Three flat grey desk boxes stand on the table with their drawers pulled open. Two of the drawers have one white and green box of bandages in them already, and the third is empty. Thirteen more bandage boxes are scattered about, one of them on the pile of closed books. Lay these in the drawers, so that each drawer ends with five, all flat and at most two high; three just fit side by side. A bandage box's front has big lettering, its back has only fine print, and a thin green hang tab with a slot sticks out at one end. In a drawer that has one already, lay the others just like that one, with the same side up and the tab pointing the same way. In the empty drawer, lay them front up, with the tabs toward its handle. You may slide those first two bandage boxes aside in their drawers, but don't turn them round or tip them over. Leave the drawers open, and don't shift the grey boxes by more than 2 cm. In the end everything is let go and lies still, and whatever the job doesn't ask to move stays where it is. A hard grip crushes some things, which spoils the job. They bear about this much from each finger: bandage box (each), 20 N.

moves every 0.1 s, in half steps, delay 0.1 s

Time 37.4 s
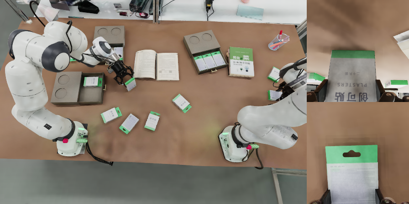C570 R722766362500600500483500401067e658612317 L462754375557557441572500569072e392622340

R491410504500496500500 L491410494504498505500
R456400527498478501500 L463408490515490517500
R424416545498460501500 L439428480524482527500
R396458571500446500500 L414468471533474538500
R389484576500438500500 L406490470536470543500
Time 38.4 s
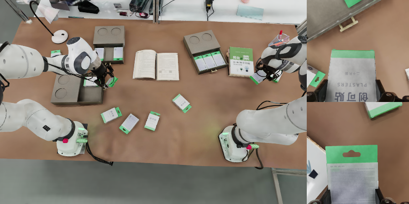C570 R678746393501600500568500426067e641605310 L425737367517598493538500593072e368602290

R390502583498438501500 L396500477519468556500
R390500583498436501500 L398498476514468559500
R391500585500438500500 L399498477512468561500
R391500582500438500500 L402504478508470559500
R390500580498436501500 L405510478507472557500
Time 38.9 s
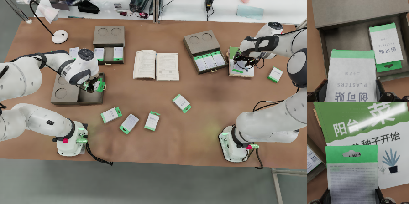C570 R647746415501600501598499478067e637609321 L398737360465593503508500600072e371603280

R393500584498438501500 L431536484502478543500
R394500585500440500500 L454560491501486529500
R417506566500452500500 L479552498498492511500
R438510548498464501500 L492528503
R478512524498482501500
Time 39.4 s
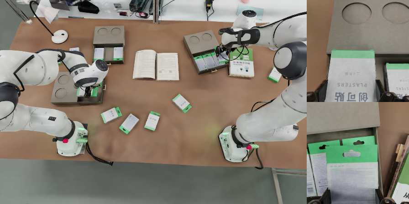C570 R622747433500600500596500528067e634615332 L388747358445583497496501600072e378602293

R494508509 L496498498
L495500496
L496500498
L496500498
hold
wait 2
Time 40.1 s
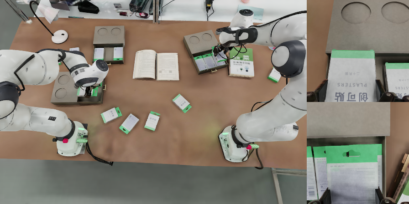C570 R622748434499600500596501529067e634617335 L388747358444583498496500600072e379602295

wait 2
R500506500 L500508500
R500512500 L498518501
R498532501 L500550503503498500500
R498550501502502499500 L498576504
R498550501 L502576503
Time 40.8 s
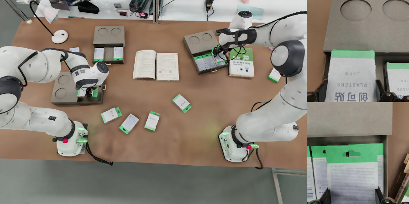C570 R622753434500600500596500529067e634618337 L387756357444583499496499600072e379603302

R500538503 L502556506
R500522503 L500528507
R501520502 L501522502
R500516503 L503516500
R500510503 L506510501
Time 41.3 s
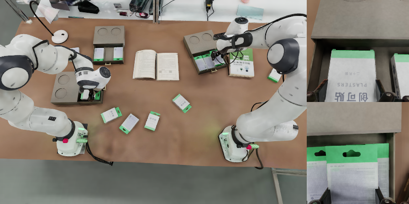C570 R621760434500600501596500529067e634621341 L387765358444583498496499600072e380606317

R500504503499500498512 L503506498500498500507
R500504503499500498512 L500504500500498500507
R500492503500500500510 L500492500500500500505
R501480502 L503480498
R513446498500512500500 L503464500
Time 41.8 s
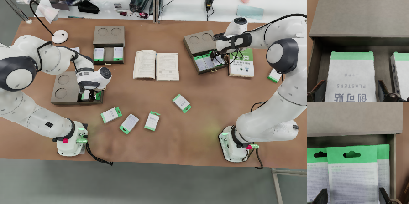C570 R622759434500600501596499529079e634620339 L387764358444583499496498600079e381606316

R520422493500522503500 L500456503
R552430489504550502509 L501474522497500500460
R575460485506574501509 L503492538497500500460
R593496484509584499508 L502506553497500500460
R588502488510588497500 L501504559498500501460
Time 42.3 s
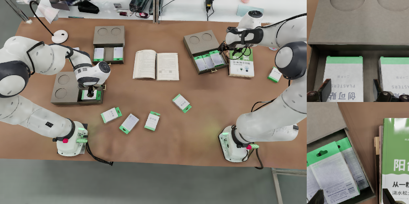C570 R637746432501600505597500476088e635614330 L387758365444583498496499600057e380605312

R588502485509590496500 L501500539498500501460
R591500486508590494500 L503500520498502501460
R595500488506588491500 L501502504498500501461
R594500486505590489500 L501502502500500500470
R592500487503590490500 L501506502500500500479
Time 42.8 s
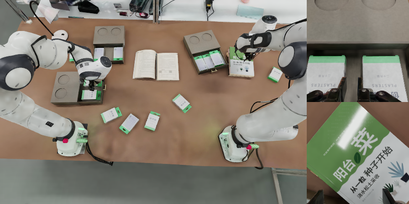C570 R662746428513599506544500410088e637613329 L387758371444583498497500600012e381606317

R593502489502590489500 L502510499500500500488
R596502489499590488500 L502524499
R593502489497590490500 L501534502
R592500490496588491500 L501528502
R593498489494588492500 L501514504
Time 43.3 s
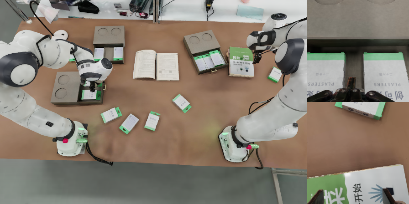C570 R688746423521597491460500408088e639618336 L387763371444583498497500600000e382608321

R592500490492590493500 L500502503500500500529
R591500493491592494500 L498502501500500500529
R593500492489590495500 L497504500500500500540
R591500493490590497500 L498504501500500500540
R589498492490590500500 L498504501499500498537
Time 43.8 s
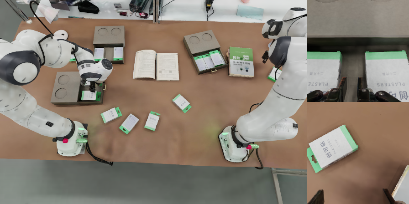C570 R712746419509595470404501472088e647632348 L387763371444583499497500600029e382608322

R591498493488588501500e565596554 L498504501499500498528
R588498495490588503500e580610545 L500502500500500500520
R585500497491586504500 L502502499500500500511
R566512499494566505500
R550524501496544505500 L500500500e511500495
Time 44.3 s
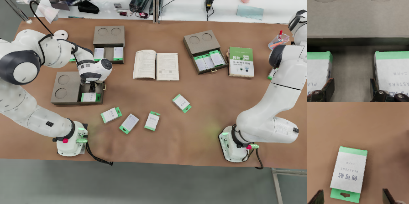C570 R736747415481592465413500549088e664653357 L387764371444583499497500600058e382608320

R513522511497520502500 L500472500e499488468
R495508511 L503446498
R493496508 L515414494500508497500
R497496500 L528406487499516496500
Re485508511 L578436468497544490530
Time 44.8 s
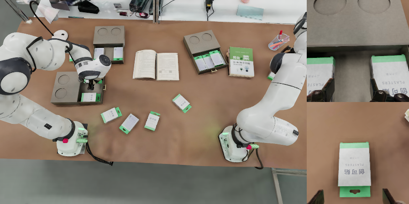C570 R738750416477591466418500557088e672664357 L390749371445584502503499600057e378604309

R497500502e484510512 L613466455495566484530
R494502505 L629498436493578478527
L623500435489582478519
R504498499 L618500428485582479510
L613500420483582483500
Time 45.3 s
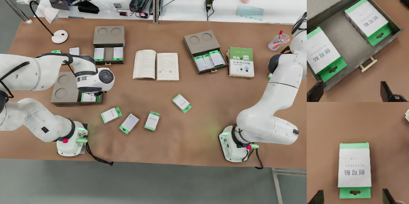C570 R738750416476591466417500557088e670665358 L423745356472592526569500572088e371601291

R494500505e484510512 L604500412479582485500
Re484512512 L596498408479582488500
L587498399477582492500
L581500394475582496500
R502494499 L571500384473582500500
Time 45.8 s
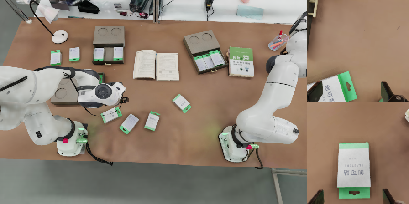C570 R738750416477591466417500556088e669667359 L448745331499598518600501500088e369601289

L569500380472582503500
Re485510511 L553500392478572507500
Re487514509 L540500406483560507500
L523498446491534504500
L509498476494512502500
